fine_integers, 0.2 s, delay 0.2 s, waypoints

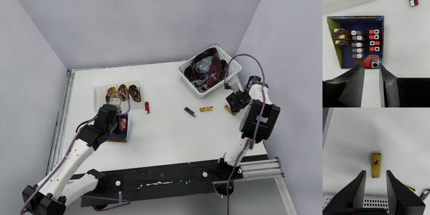R 340 -460 55, 28 20 -94, -59 81 0, 40. L 257 191 177, 70 -12 -70, -17 -99 0, 23. Camera -128 -1 987, 48 -3 -87, -9 -100 -2
34013,-45961,5479,-8647,26663,1509,4002,25739,19076,17717,28290,-2408,11828,2277

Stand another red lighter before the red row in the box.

34149,-45996,3640,-8713,26593,1493,4114,26142,18855,13111,28293,-2294,11919,1177
